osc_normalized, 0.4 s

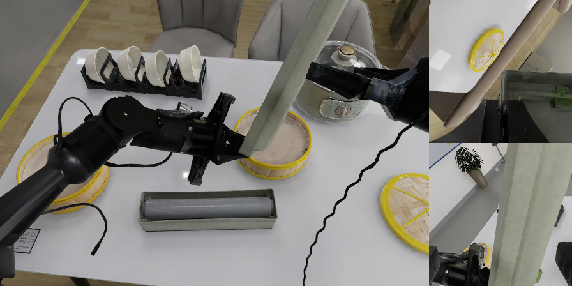R 319 -145 470, 68 70 -21, 54 -67 -50, 89. L 325 -35 294, 22 -84 -50, 55 -32 77, 1. Camera 13 -6 734, 59 4 -81, 7 -100 0

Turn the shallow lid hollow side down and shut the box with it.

[0.000, 0.000, 0.000, 0.000, 0.000, 0.000, -1.00, -0.012, -0.034, 0.288, -0.322, 0.006, 0.043, 1.00]
